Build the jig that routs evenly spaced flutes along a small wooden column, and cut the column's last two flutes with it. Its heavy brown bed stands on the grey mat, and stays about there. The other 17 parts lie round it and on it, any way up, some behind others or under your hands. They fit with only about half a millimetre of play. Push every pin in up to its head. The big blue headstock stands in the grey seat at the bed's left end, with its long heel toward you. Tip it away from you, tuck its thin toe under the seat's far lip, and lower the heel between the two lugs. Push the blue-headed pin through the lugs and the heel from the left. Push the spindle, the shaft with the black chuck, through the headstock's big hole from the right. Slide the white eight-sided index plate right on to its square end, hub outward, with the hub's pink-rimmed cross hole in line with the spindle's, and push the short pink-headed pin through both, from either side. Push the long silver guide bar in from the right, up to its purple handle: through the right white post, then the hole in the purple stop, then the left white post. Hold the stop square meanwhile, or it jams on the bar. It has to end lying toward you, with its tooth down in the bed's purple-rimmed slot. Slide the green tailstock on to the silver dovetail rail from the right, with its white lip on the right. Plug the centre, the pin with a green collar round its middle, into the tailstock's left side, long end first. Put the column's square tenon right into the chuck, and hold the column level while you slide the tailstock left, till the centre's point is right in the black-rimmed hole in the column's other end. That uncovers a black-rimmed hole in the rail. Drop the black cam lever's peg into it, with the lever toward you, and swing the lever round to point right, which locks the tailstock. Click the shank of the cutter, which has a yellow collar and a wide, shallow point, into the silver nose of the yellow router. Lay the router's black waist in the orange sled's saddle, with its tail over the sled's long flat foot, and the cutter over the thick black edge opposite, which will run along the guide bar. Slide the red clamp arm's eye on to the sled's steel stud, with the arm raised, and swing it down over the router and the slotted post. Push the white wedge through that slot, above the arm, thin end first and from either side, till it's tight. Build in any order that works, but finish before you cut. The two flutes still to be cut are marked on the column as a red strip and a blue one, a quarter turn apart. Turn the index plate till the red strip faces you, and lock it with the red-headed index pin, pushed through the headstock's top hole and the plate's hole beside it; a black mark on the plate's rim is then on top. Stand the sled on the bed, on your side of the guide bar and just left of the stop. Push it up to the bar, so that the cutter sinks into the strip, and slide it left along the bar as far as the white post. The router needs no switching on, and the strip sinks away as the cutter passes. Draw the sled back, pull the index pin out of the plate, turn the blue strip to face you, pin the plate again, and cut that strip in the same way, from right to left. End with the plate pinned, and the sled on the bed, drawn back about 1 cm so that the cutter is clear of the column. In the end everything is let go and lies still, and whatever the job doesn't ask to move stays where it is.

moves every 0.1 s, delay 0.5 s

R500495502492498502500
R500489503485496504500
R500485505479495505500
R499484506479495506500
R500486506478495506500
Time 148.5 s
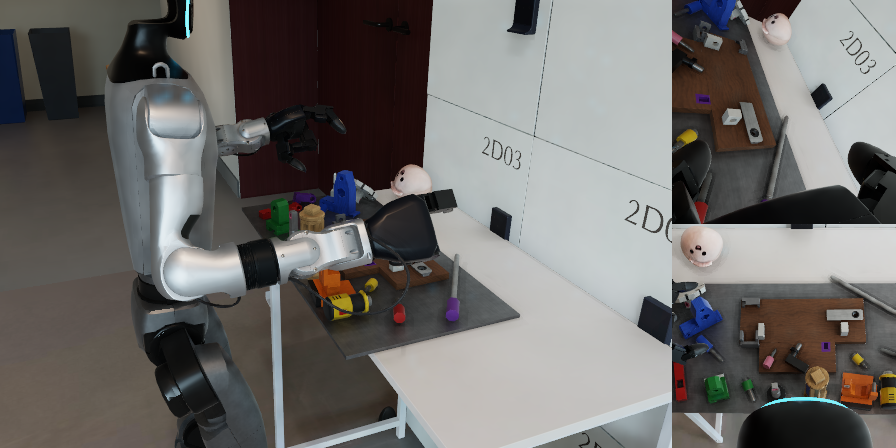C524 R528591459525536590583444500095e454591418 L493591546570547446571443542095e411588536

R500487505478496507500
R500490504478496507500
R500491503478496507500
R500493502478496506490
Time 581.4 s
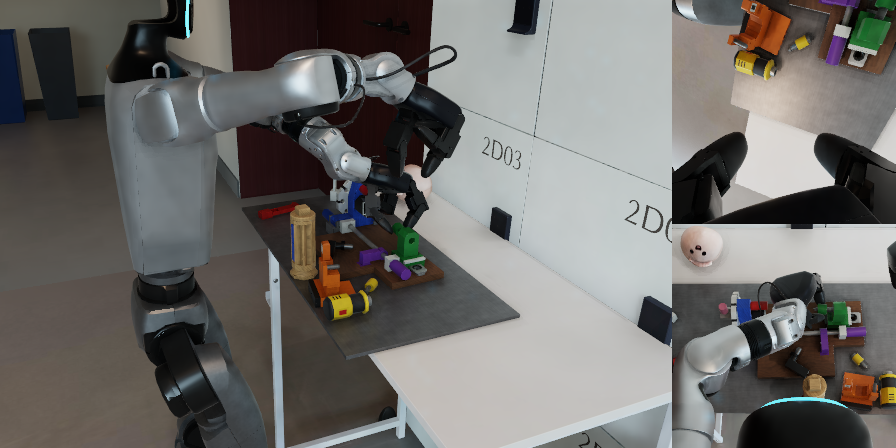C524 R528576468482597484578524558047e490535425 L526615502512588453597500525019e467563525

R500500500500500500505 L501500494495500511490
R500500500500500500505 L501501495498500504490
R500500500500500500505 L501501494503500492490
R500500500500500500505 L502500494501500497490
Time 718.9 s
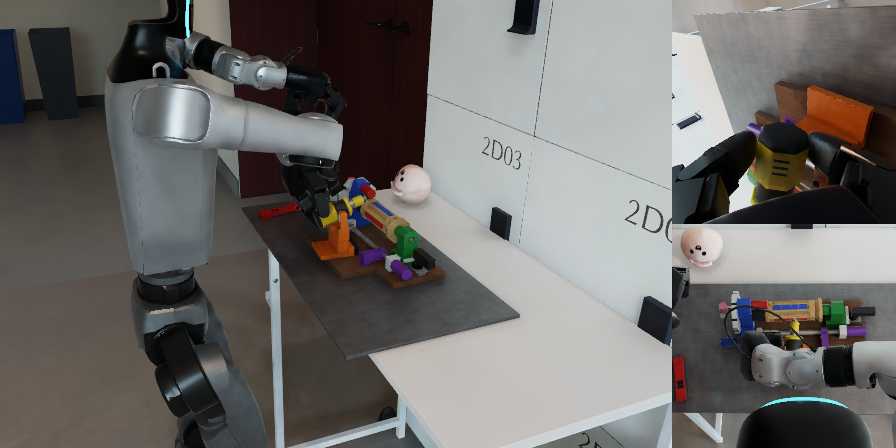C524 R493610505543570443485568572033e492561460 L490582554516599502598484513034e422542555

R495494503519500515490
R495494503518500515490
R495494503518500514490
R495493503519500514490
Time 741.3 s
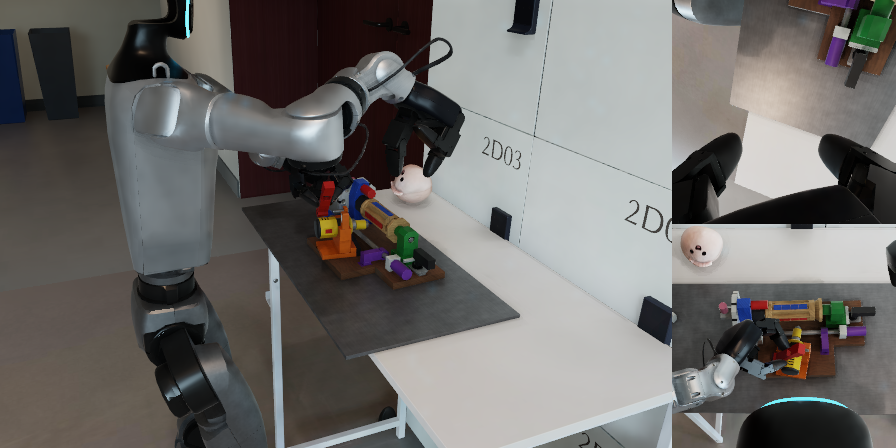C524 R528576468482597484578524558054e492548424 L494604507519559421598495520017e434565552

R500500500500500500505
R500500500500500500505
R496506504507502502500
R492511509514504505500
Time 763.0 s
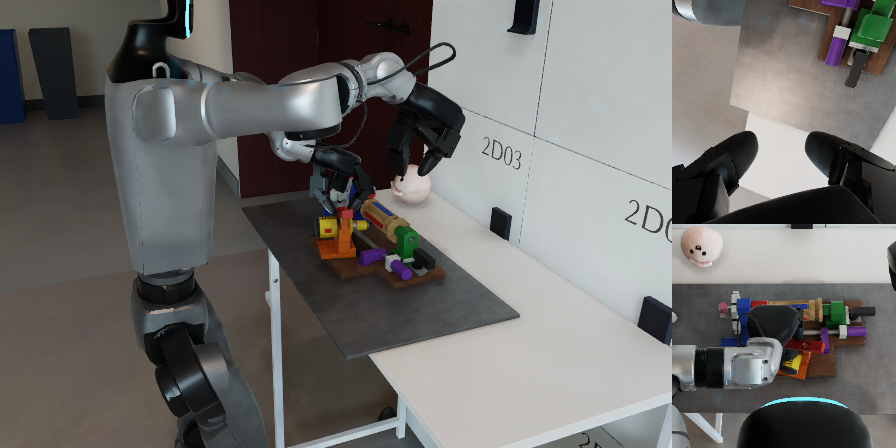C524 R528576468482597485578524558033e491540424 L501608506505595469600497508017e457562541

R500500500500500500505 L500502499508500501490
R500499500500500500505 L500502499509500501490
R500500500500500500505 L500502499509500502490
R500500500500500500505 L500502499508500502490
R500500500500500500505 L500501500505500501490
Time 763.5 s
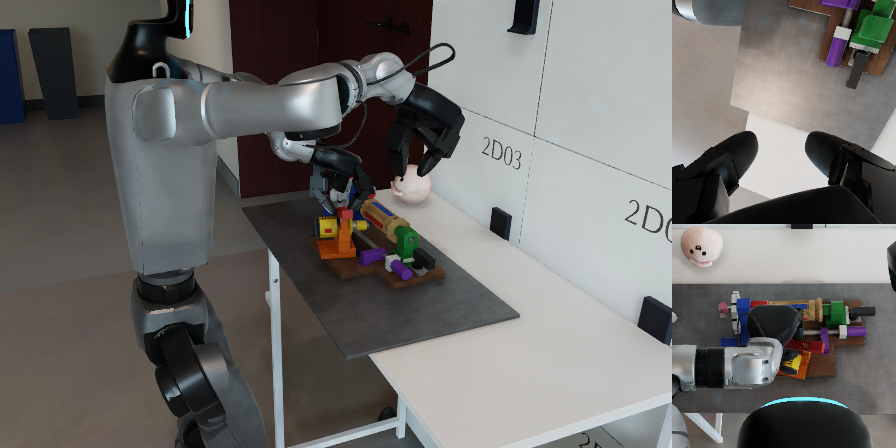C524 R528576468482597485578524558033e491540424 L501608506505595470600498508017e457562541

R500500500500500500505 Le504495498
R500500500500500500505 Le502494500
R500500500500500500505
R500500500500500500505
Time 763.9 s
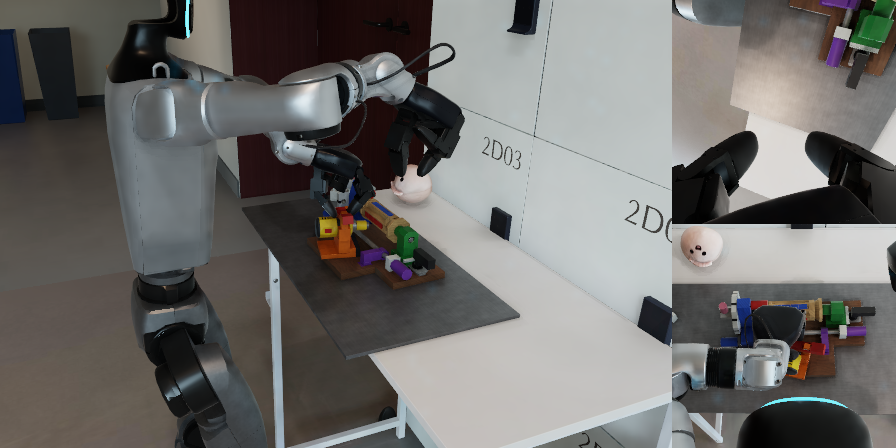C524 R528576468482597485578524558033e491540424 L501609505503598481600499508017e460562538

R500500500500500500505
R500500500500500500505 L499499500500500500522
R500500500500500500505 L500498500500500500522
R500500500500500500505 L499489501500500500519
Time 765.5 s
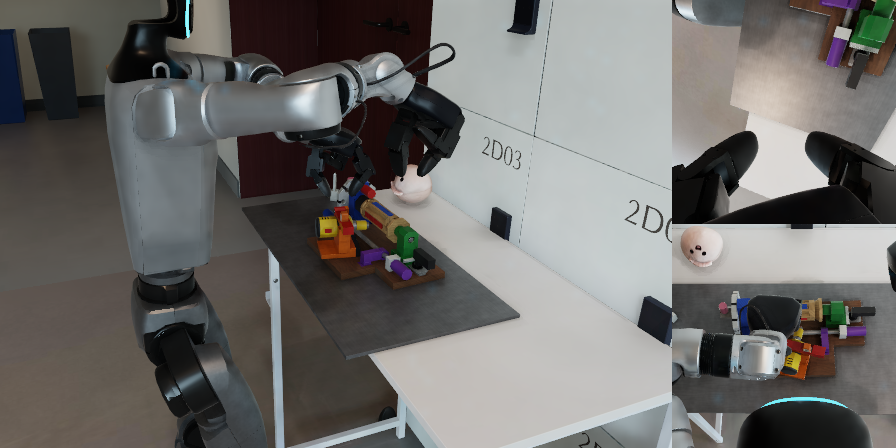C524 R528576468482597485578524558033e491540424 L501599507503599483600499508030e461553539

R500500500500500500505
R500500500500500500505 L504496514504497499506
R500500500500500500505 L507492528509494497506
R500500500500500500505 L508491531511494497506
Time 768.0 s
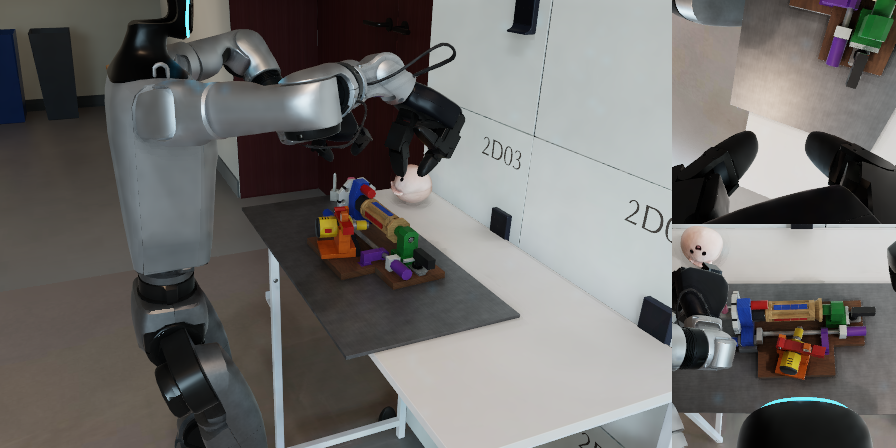C524 R528576468481597485578524558033e491540424 L502597558512580559598480507036e458544542

R500500500500500500505 L493514516518509506505
R500500500500500500505 L494520514516508505505
R500500500500500500505 L496527511512506504505
R500500500500500500505 L499528509510504502505
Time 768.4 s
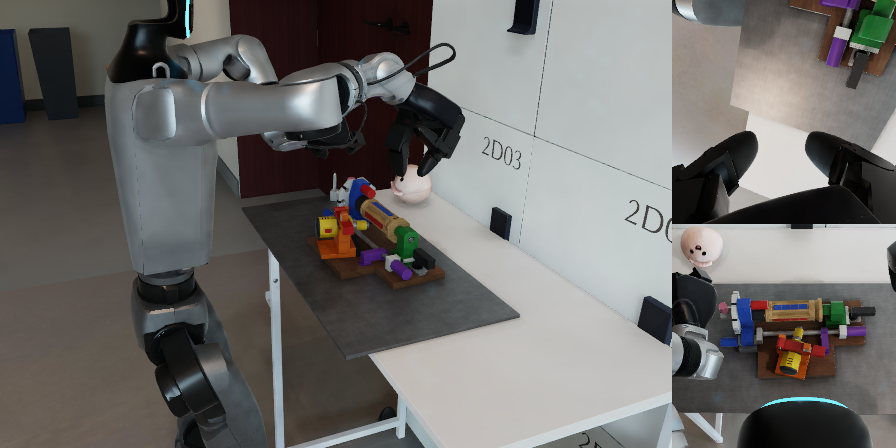C524 R528576468481597485578524558033e491540424 L499598565515565574599485492037e457547543

R500500500500500500505 L501524508507503501505
R500500500500500500505 L501518507506502500505
R500500500500500500505 L501514507504501500505
R500500500500500500505 L500513506504501501505
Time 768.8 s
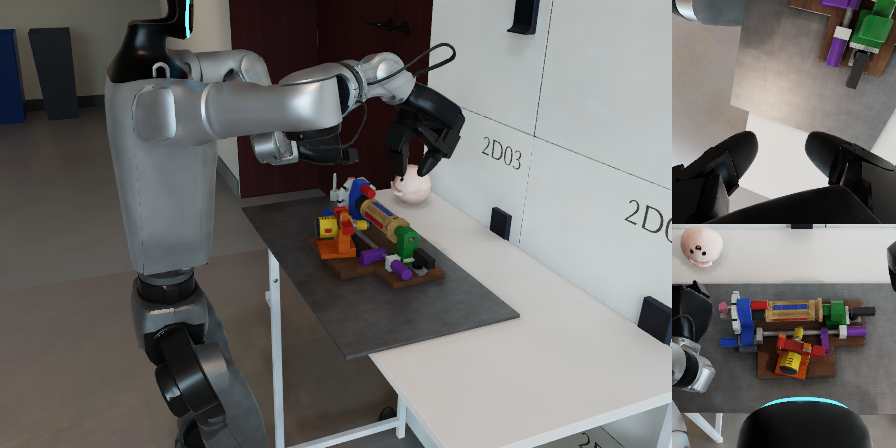C524 R528576468481597485578524558033e491540424 L497606569520553582598495480037e458555542

R500500500500500500505 L500510506503501501500e492515500
R500500500500500500505 L500508505504501501500e491513501
R500500500500500500505 L502505504503501500500
R500500500500500500505 L503504504503501500500
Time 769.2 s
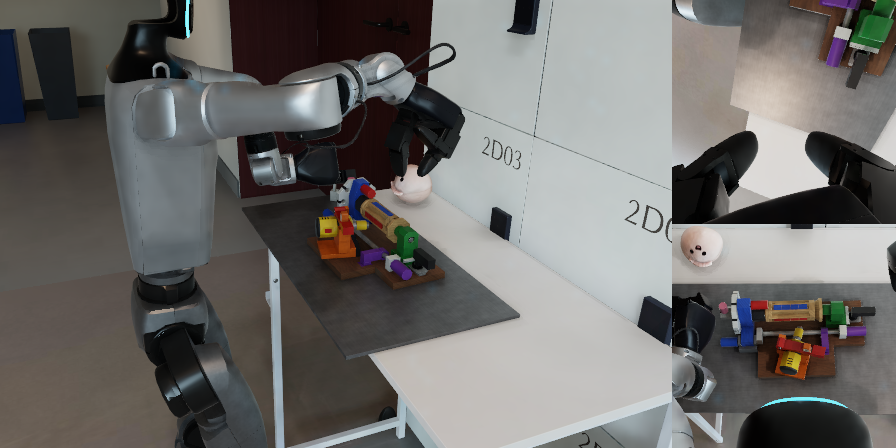C524 R528576468481597485578524558034e491540424 L496615570522549584597497477038e457565540

R500500500500500500505 L502505504
R500500500500500500505 L500507504
R500500500500500500505 L500504503503501501500
R500500500500500500505 L500501503503501501500
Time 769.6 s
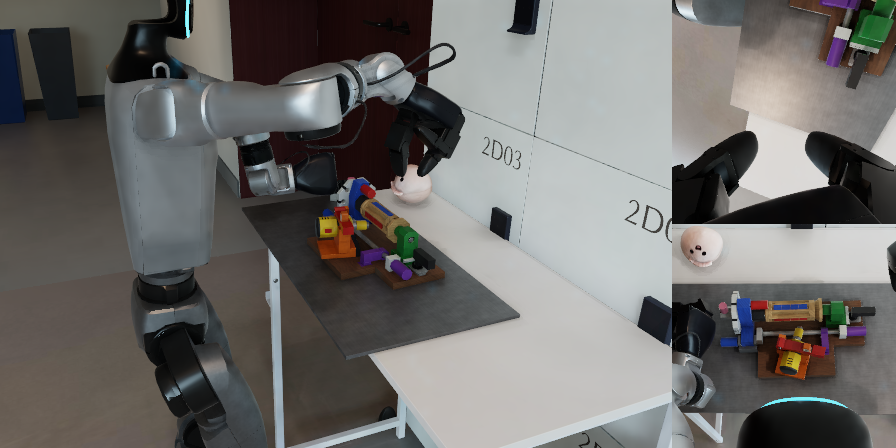C524 R528576468481597485578524558034e491540424 L496620570522548585597498477038e454571539

R500500500500500500505 L500499503e495502503
R500500500500500500505 L499499503e495502503
R500500500500500500505 L500498503
R500500500500500500505 L500498503
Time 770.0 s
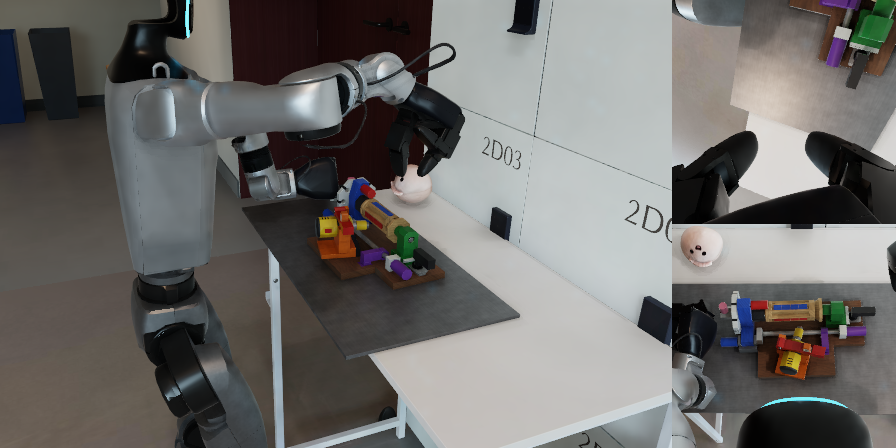C524 R528576468481597485578524558034e491540424 L497622571522548585597497476038e453574538

R500500500500500500505 L499499503
R500500500500500500505 L500498503
R500500500500500500505 L500499502
R500500500500500500505
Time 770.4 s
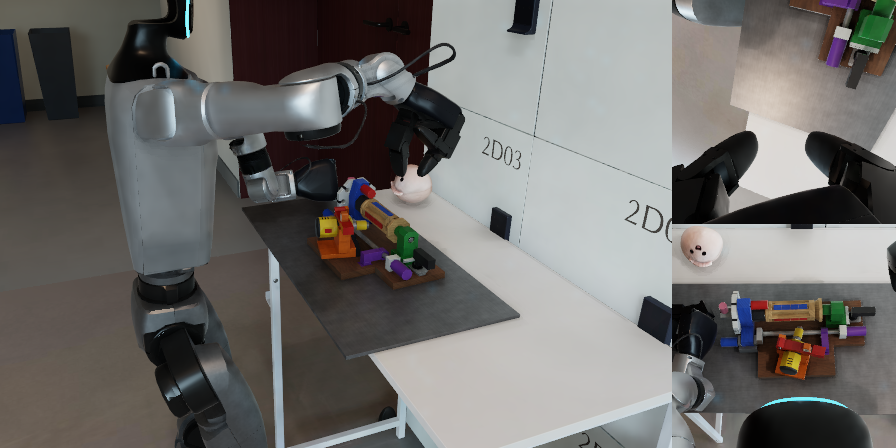C524 R528576468481597485578524558034e491540424 L497623571523548585597498476038e452575538

R500500500500500500505
R500500500500500500505
R500500500500500500505
R500500500500500500505
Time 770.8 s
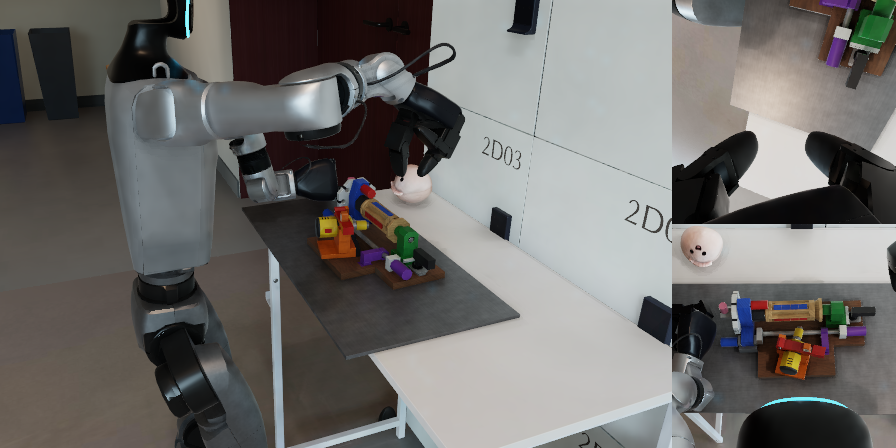C524 R528576468481597485578524558034e491540424 L496623571522546586597499476038e452575538

R500500500500500500505 L501503505
R500500500500500500505 L502505509
R500500500500500500505 L502505509
R500500500500500500505 L502505507
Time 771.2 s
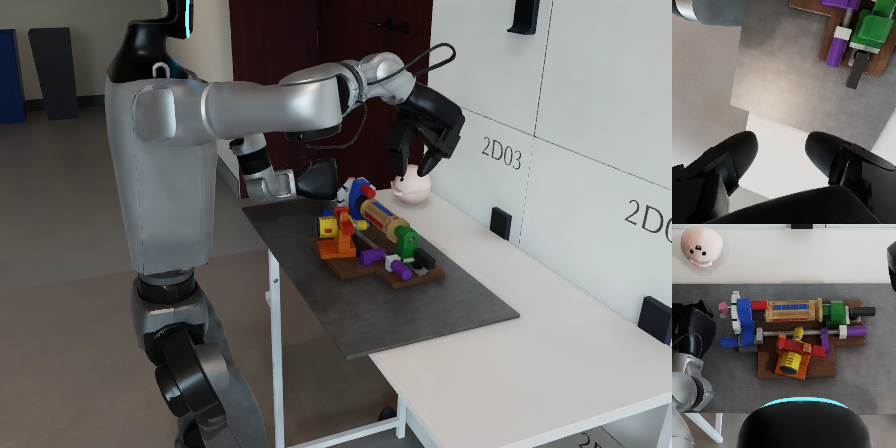C524 R528576468481597485578524558034e491540424 L497622571523546586597499475038e452575538

R500500500500500500505 L501505506
R500500500500500500505 L501505506
R500500500500500500505 L501504506
R500500500500500500505 L501504506e491511496
R500500500500500500505 L500504506e491511496
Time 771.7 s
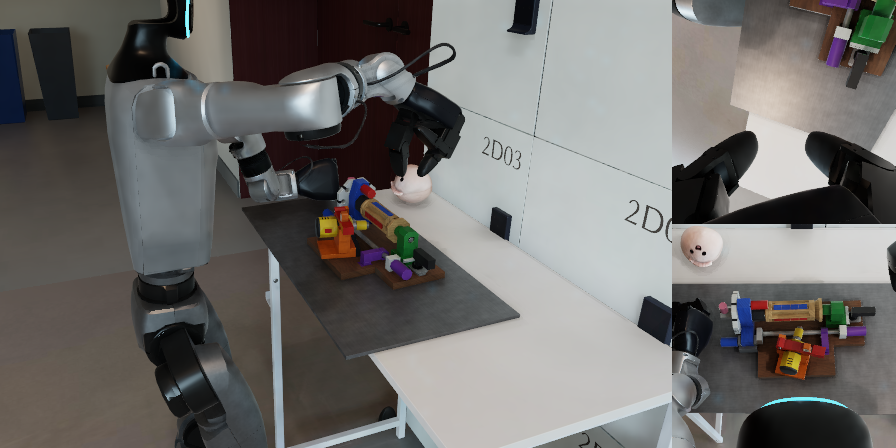C524 R528576468481597485578524558034e491540424 L497623574522546586597498476038e451577537

R500500500500500500505 L501501504501501500487
R500500500500500500505 L502499503501500499487
R500500500500500500505 L501500500500500500491
R500500500500500500505 L499501500500500500495
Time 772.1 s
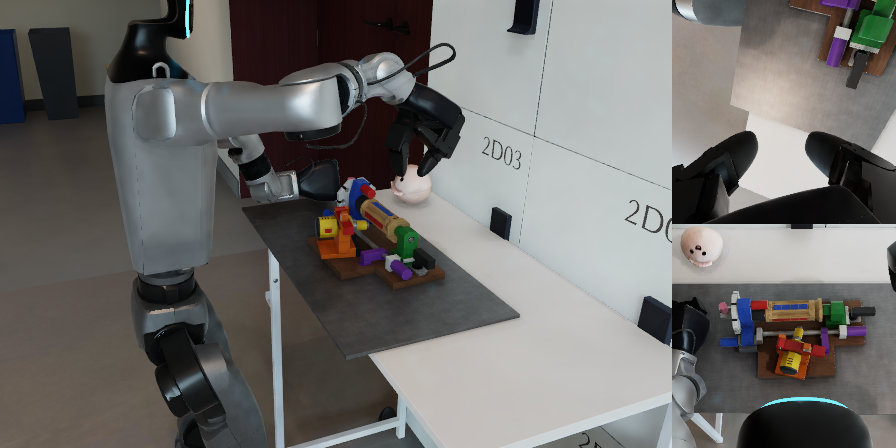C524 R528576468481597485578524558034e491540424 L498625576522546586597499476038e450579536

R500500500500500500505
R500500500500500500505
R500500500500500500505
R500500500500500500505 L500500500500500500472
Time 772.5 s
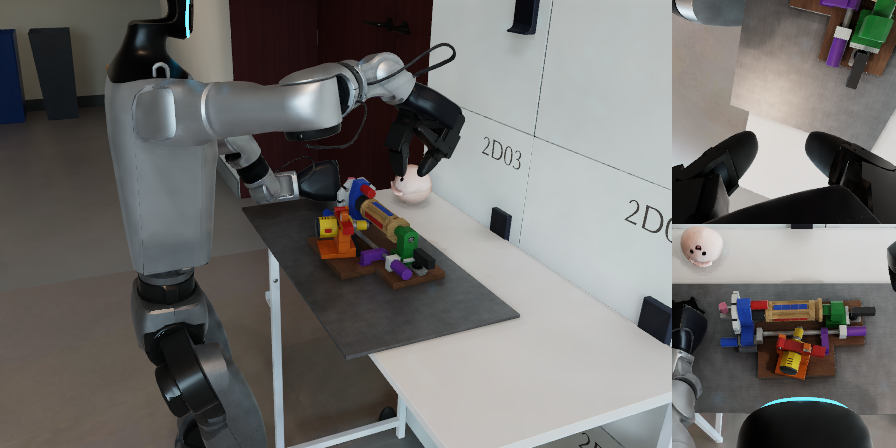C524 R528576468481597485578524558034e491540424 L498625578523545586597499475032e448581535

R500500500500500500505 L499500500500499500472
R500500500500500500505 L499501500500499500481
R500500500500500500505 L499501500500500500490
R500500500500500500505 L500500500500500500490
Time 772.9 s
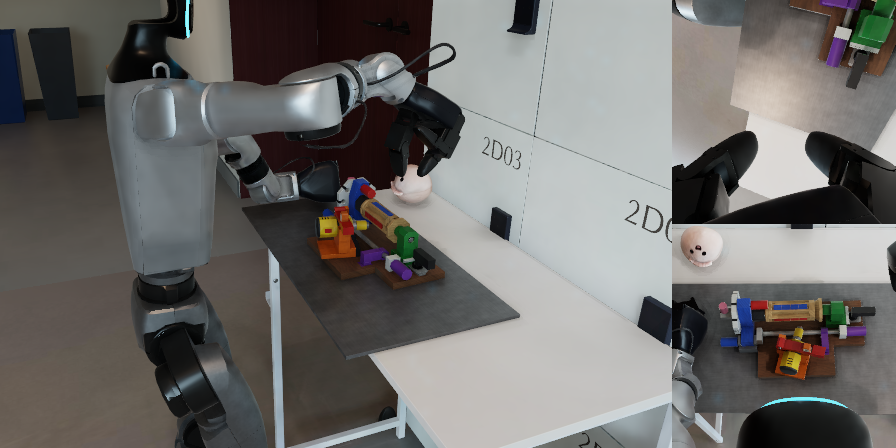C524 R528576468481597485578524558034e491540424 L498625577523546586597499475030e448581535

R500500500500500500505 L500501500499500500490
R500500500500500500505
R500500500500500500505
R500500500500500500505
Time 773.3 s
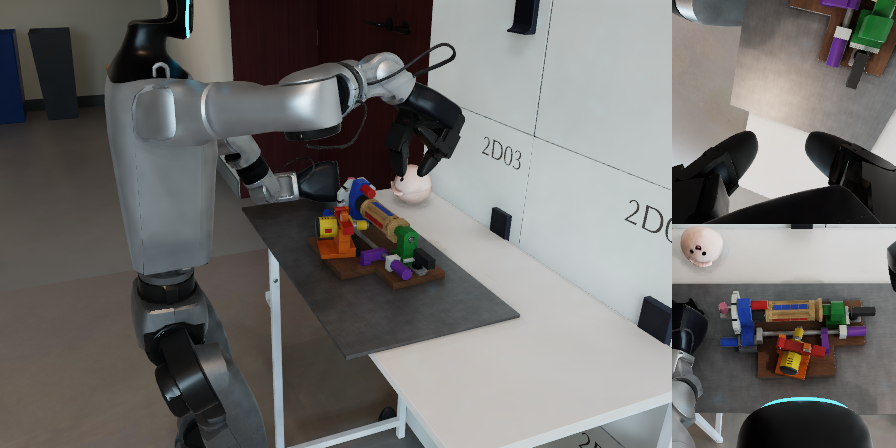C524 R528576468481597485578524558034e491540424 L498625577523545586597499475013e448581535

R500500500500500500505
R500500500500500500505 L498491494
R500500500500500500505 L495481488
R500500500500500500505 L493471479495500502490
R500500500500500500505 L493470471490502504490
R500500500500500500505 L491468468484503506490
R500500500500500500505 L490469465480504507490
R500500500500500500505 L491475463477504508490
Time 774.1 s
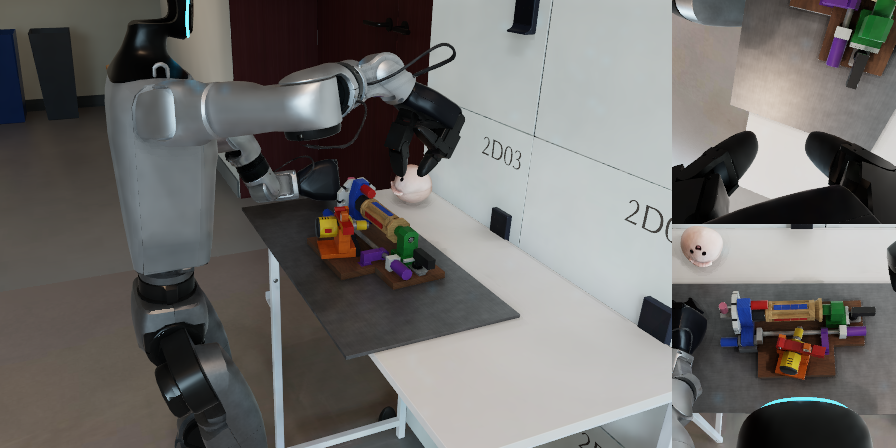C524 R528576468481597485578524558034e491540424 L497622578522545586597498476013e449576539

R500500500500500500505 L491482463476504509490
R500500500500500500505 L491493462475504509490
R500500500500500500505 L491498464476503509490e483480507
R500500500500500500505 L493502464476504508490e483488507
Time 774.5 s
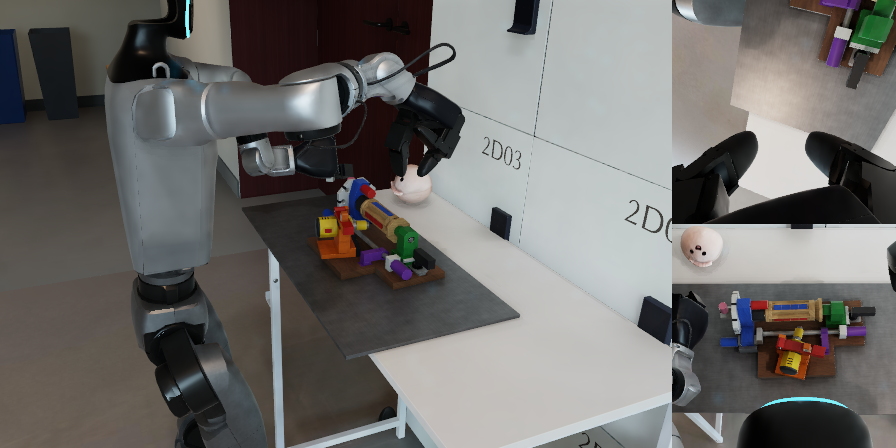C524 R528576468481597485578524558034e491540424 L496611571521556580597498475013e450560546

R500500500500500500505 L498498462476506506490
R500500500500500500505 L500498460476506505490
R500500500500500500505 L499498461476505505490
R500500500500500500505 L498498463476504506490
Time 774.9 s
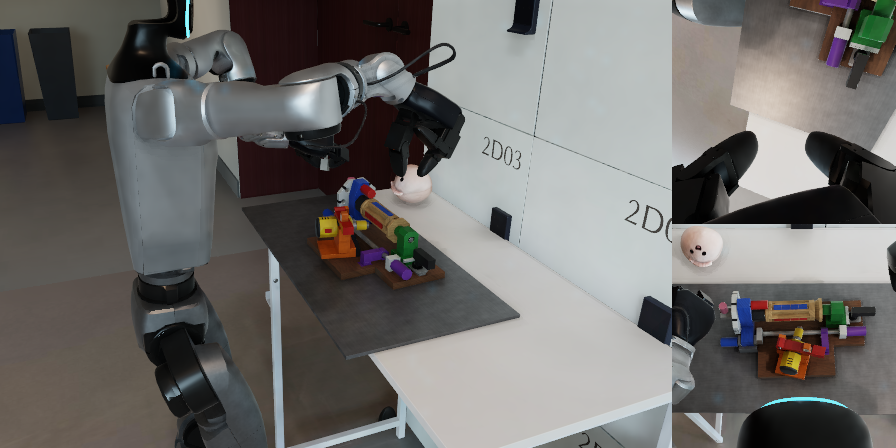C524 R528576468481597485578524558034e491540424 L492604561516577562597501474013e447545550

R500500500500500500505 L498496463476504506490
R500500500500500500505 L499495465478504505490
R500500500500500500505 L499495468480504504490
R500500500500500500505 L500495473484504503490
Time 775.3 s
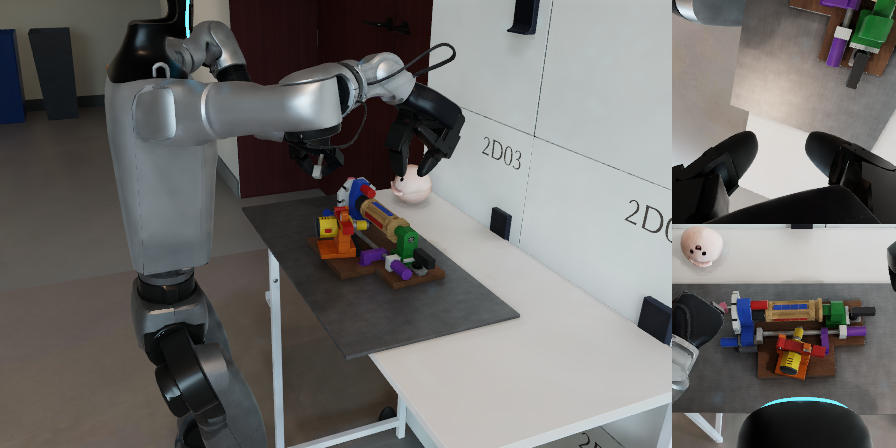C524 R528576468481597485578524558034e491540424 L490605550510592539596502471013e442541552

R500500500500500500505 L502495481490503501490
R500500500500500500505 L502494484492503500490
R500500500500500500505 L502494486492502500490
R500500500500500500505 L502495485492502500490
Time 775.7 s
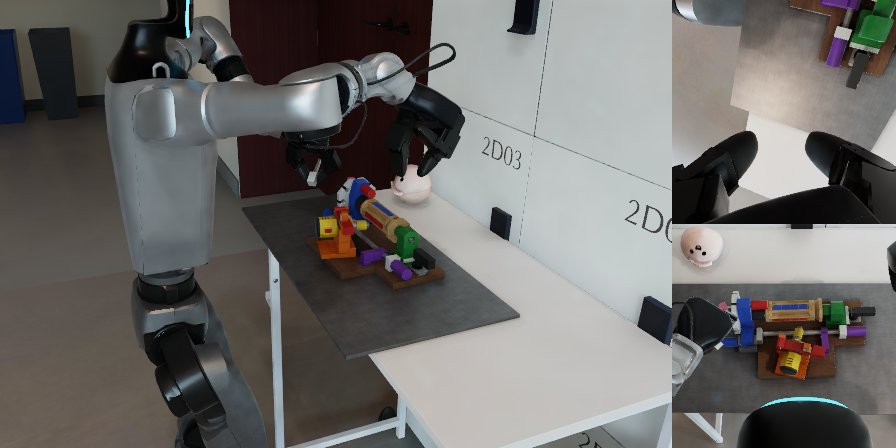C524 R528576468481597485578524558034e491540424 L487605540502599513595502469013e439539552

R500500500500500500505 L503495486492502500490
R500500500500500500505 L502495487493502500490
R500500500500500500505 L501496487493502501490
R500500500500500500505 L501497489494502500490
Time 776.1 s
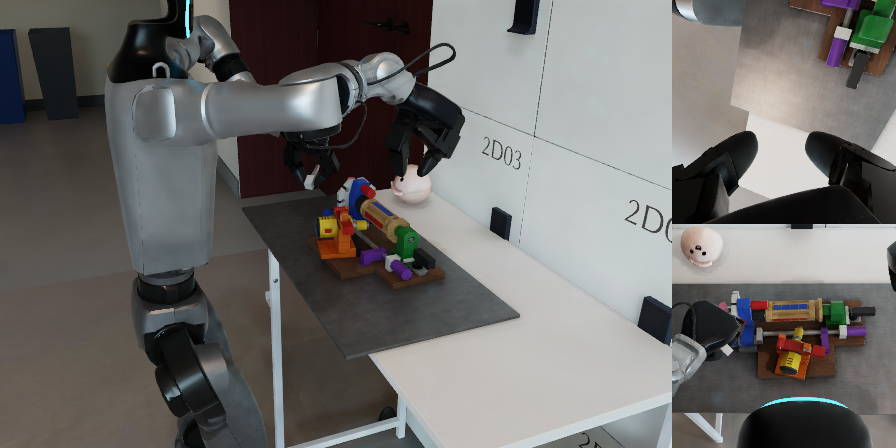C524 R528576468481597485578524558034e491540424 L486605535499600500595501467013e438539553

R500500500500500500505 L502497491496501500490
R500500500500500500505 L502497494
R500500500500500500505 L503497495
R500500500500500500505 L502497495
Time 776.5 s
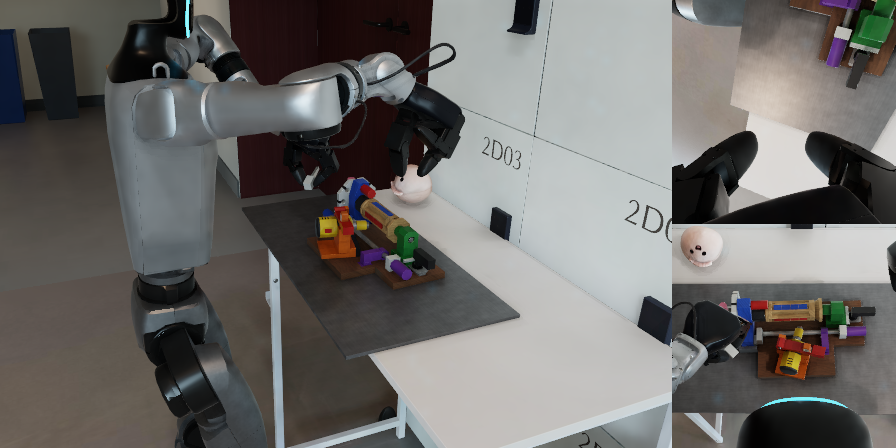C524 R528576468481597485578524558034e491540424 L486604532497600492594500467013e438539553

R500500500500500500505 L502497495
R500500500500500500505 L501498496
R500500500500500500505 L501499497
R500500500500500500505
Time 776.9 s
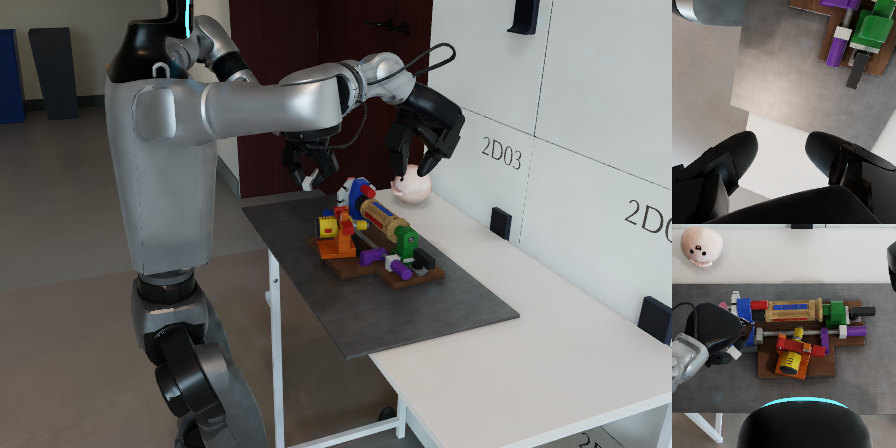C524 R528576468481597485578524558034e491540424 L486604530496599488594500467013e437539553

R500500500500500500505
R500500500500500500505
R500500500500500500505
R500500500500500500505 L493512498493500503490
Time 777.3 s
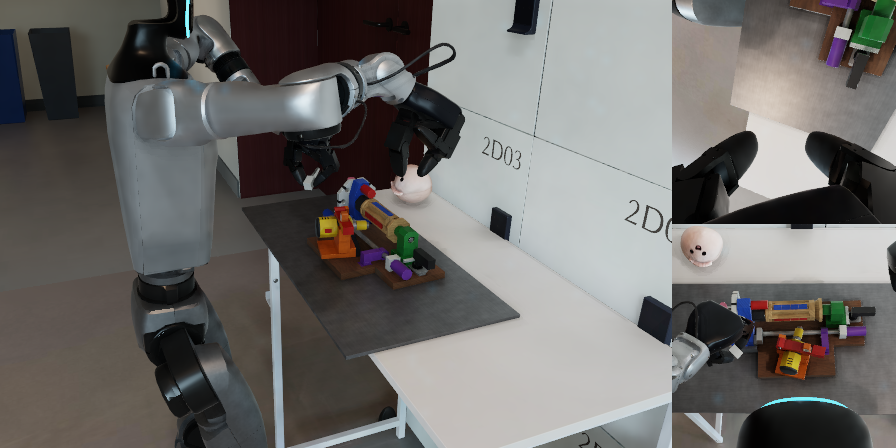C524 R528576468481597485578524558034e491540424 L487603530497599488594499466013e438539553

R500500500500500500505 L487524495487499506490
R500500500500500500505 L483531494482497507490
R500500500500500500505 L484531495481496507490
R500500500500500500505 L484529496481496507490
R500500500500500500505 L487526496483497506490
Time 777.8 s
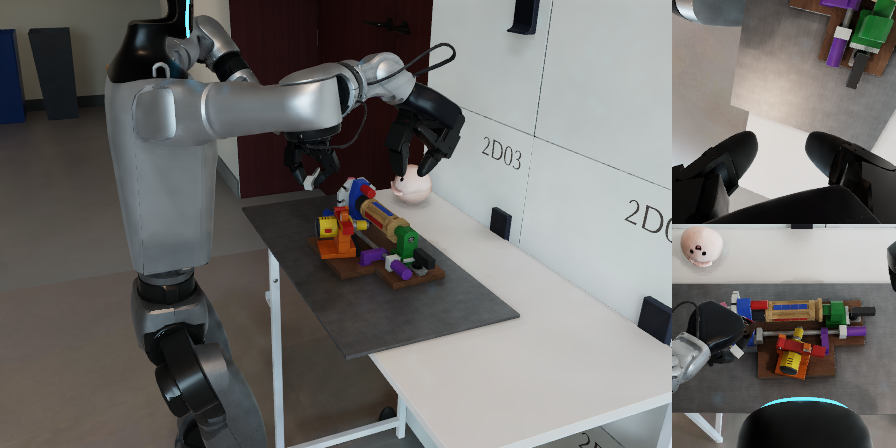C524 R528576468481597485578524558034e491540424 L486604529496599487594499466013e438540553

R500500500500500500505 L490519498487497505490
R500500500500500500505 L495516499491498503490
R500500500500500500505 L497514501494498501490
R500500500500500500505 L498513501496498501490
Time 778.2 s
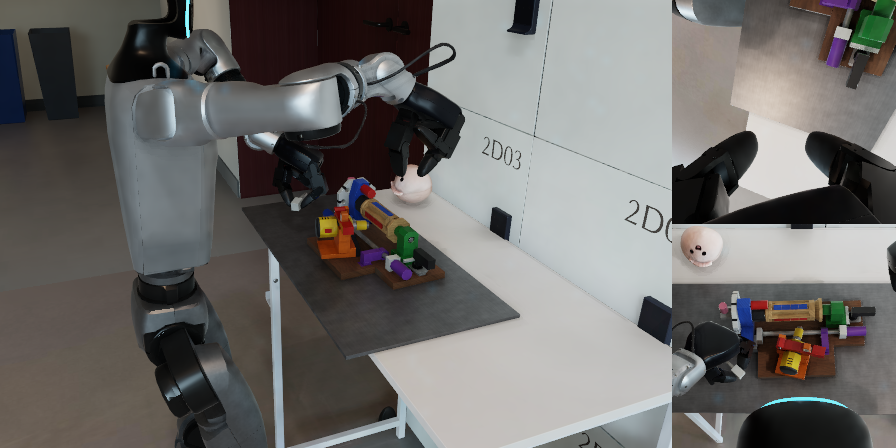C524 R528576468481597485578524558034e491540424 L479616526486593465595502468013e438547554

R500500500500500500505 L500510502
R500500500500500500505 L501509502
R500500500500500500505 L501509503
R500500500500500500505 L501506503
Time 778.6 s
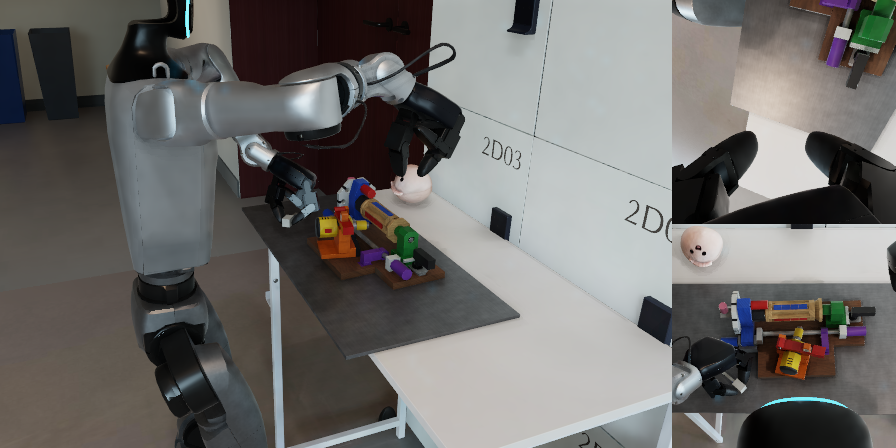C524 R528576468481597485578524558034e491540424 L476623525481587454595504469013e439553553

R500500500500500500505 L501505503
R500500500500500500505 L500505502
R500500500500500500505 L500504502500499500522
R500500500500500500505 L500501502500499500522
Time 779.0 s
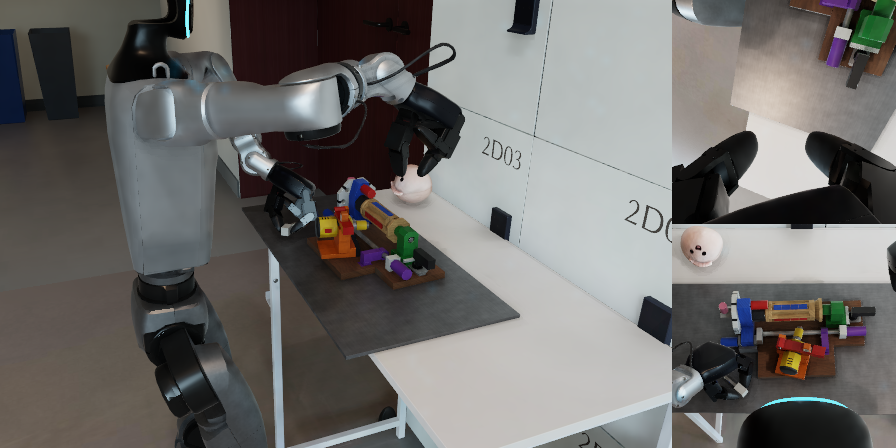C524 R528576468481597485578524558034e491540424 L475627525481586452595504469013e440556553

R500500500500500500505 L500500502500499500517
R500500500500500500505 L500500502500499500512
R500500500500500500505 L500500502500499500509
R500500500500500500505 L500500502500499500507
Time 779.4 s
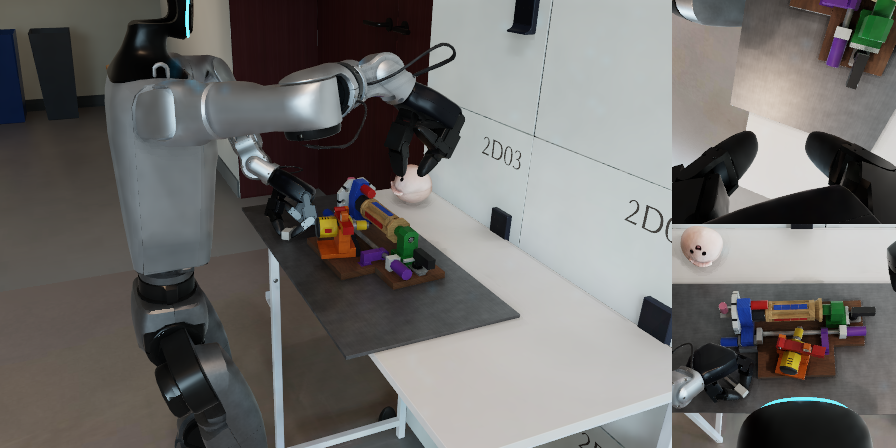C524 R528576468481597485578524558034e491540424 L475628525482586452595504470013e440557552

R500500500500500500505 L499501502501499500506
R500500500500500500505 L499501502501499500505
R500500500500500500505 L499501502501499500505
R500500500500500500505 L499500502507500498505
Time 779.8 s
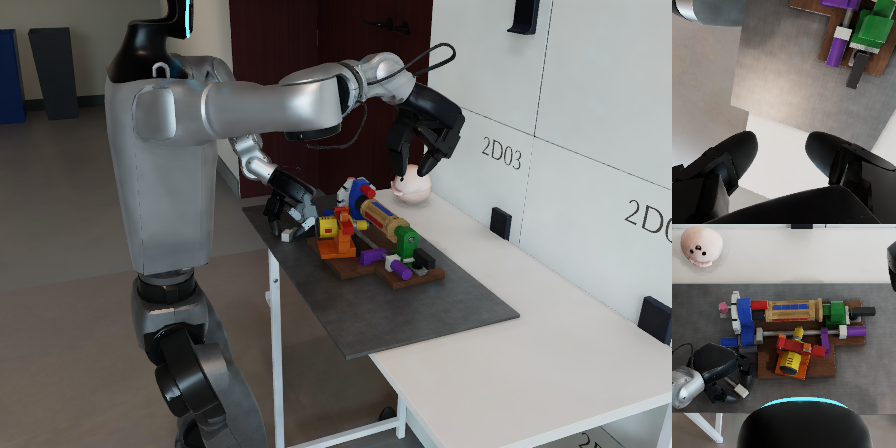C524 R528576468481597485578524558034e491540424 L476628525482586452595503470024e440558552

R500500500500500500505 L499499501514500495505
R500500500500500500505 L499499501519501493505
R500500500500500500505 L499499499520502492505
R500500500500500500505 L499498499520502491500
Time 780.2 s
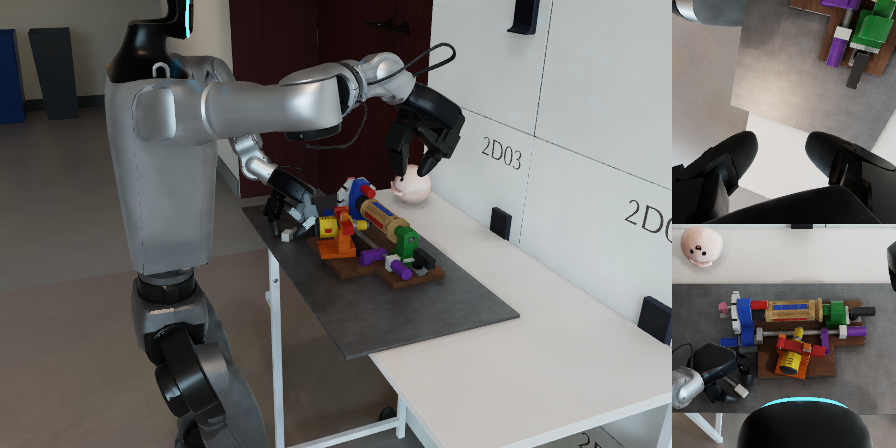C524 R528576468481597485578524558034e491540424 L476628525483586452595502470025e440558552

R500500500500500500505 L499498498519502491500
R500500500500500500505 L499498498513502494500
R500500500500500500505 L500498497506502497500
R500500500500500500505 L500498496
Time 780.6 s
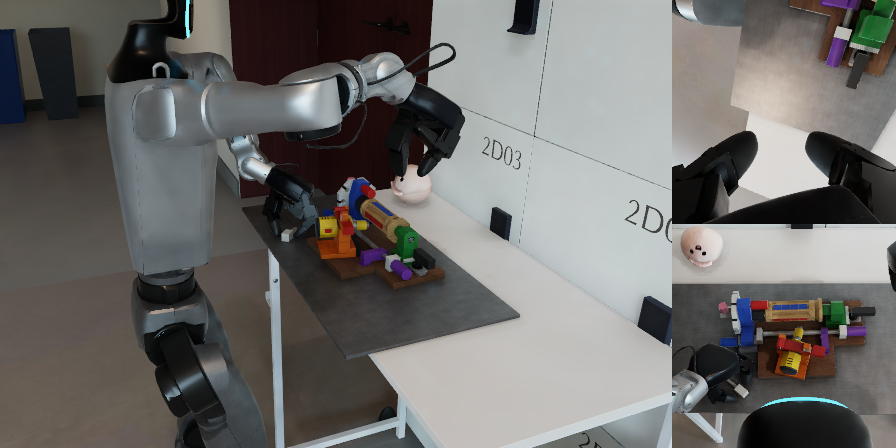C524 R528576468481597485578524558034e491540424 L476628526488593465596502472026e441556552

R500500500500500500505 L501498495
R500500500500500500505 L501498495
R500500500500500500505 L501498495
R500500500500500500505 L501499496
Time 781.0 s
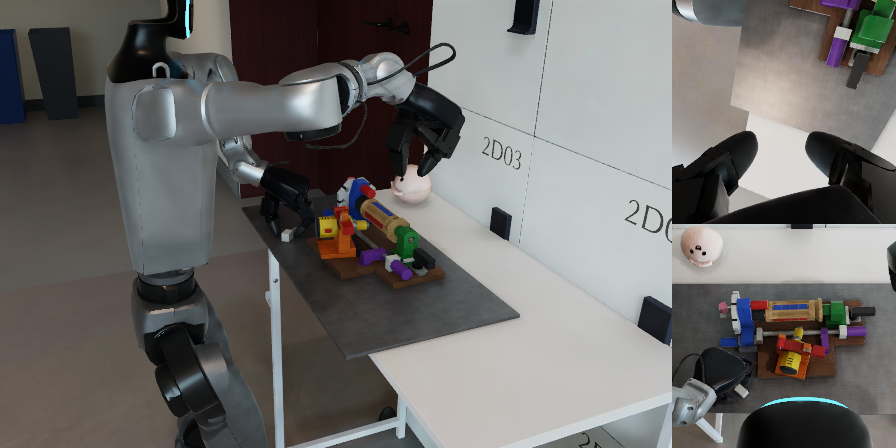C524 R528576468481597485578524558034e491540424 L476628526495599484596500471026e442556552

R500500500500500500505 L501499497
R500500500500500500505
R500500500500500500505
R500500500500500500505
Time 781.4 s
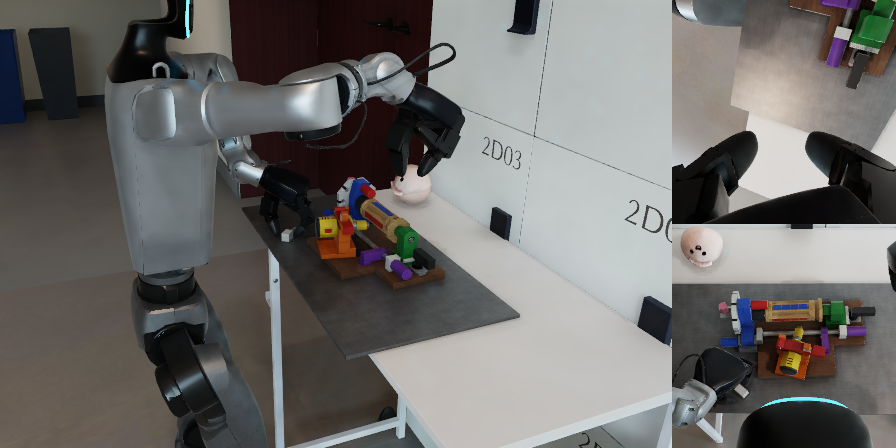C524 R528576468481597485578524558034e491540424 L476628526495599485596500471026e442556552

R500500500500500500505 L500500500500500500496
R500500500500500500505 L500501500
L500501500500500500473
L500501500500500500474
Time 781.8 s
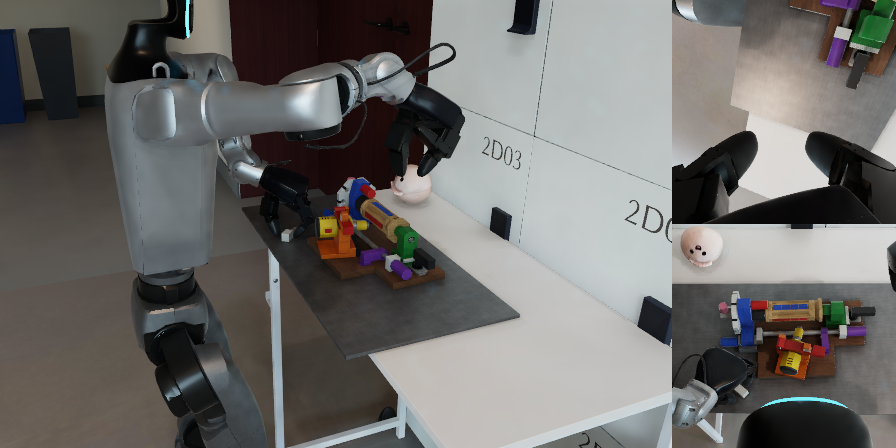C524 R528576468481597485578524558034e491540424 L476628525496599485595500470026e443556552

L500501501500500500483
L500501501500500500489
L500501501500500500489
L499501501500500500489
hold
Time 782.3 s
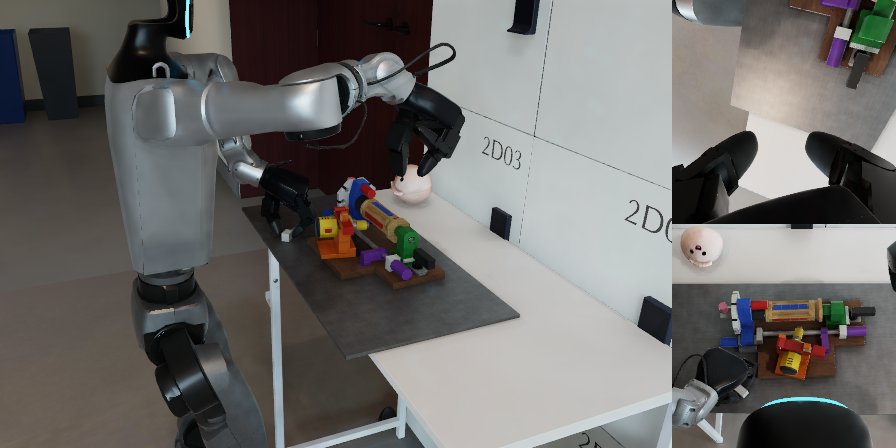C524 R528576468481597485578524558034e491540424 L476628525496599485595499469016e443556552

hold
hold
hold
L499491500
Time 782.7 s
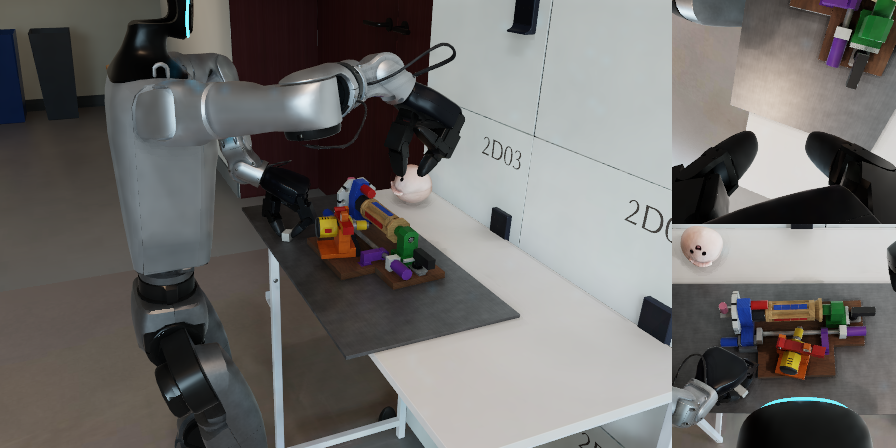C524 R528576468481597485578524558034e491540424 L476628525496599485595499469013e443556552

L499481500
L501475495505500499490
L502476490510501497490
L502479486515501496490
L505478485518502494490
L507477485519502493490
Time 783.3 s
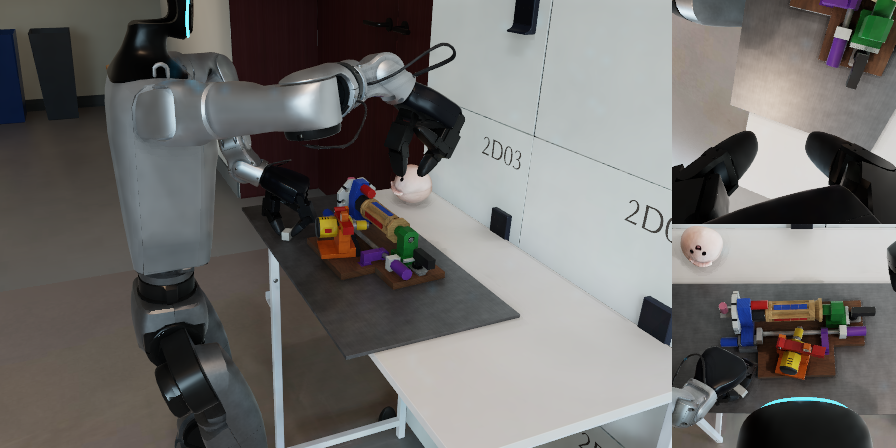C524 R528576468481597485578524558034e491540424 L476626526496599485595499469013e442556552

L507476487520501492490
L505483493514500495490
L503490498507500497490
L503495502503499498490
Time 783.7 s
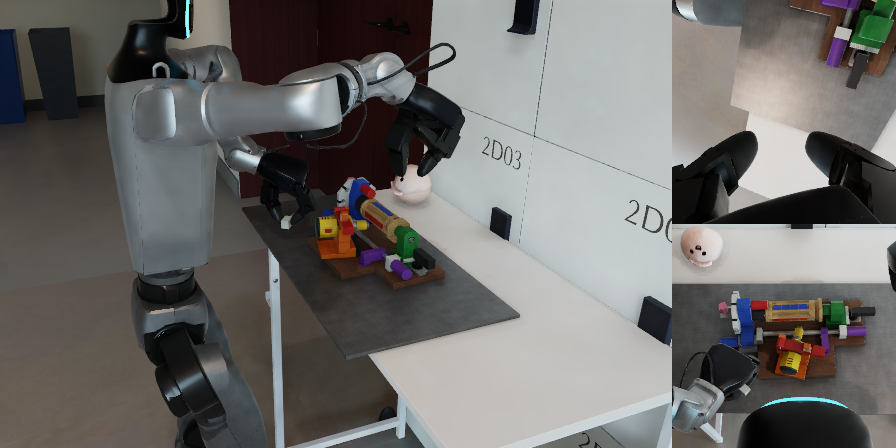C524 R528576468481597485578524558034e491540424 L476619522499600497595500468013e445553551

L502497499
L502497499
L501498499
L501498499
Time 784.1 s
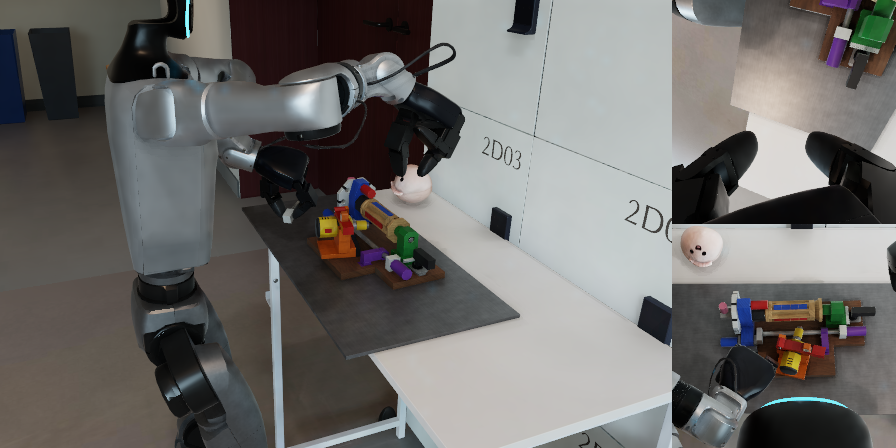C524 R528576468481597485578524558034e491540424 L478613518505599516594501467013e452558546

L501498499
hold
hold
hold
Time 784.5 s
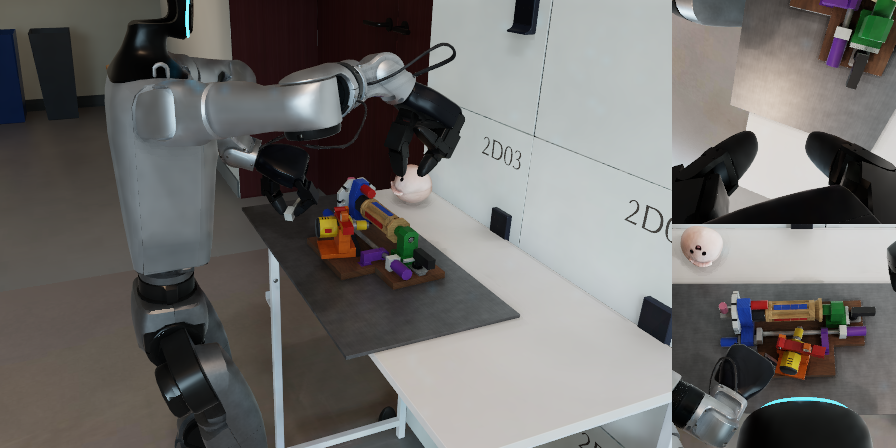C524 R528576468481597485578524558034e491540424 L478613519506598517594500467013e452558546

hold
L502484495499508501490
L503469490498515502490
L500465486497521505490
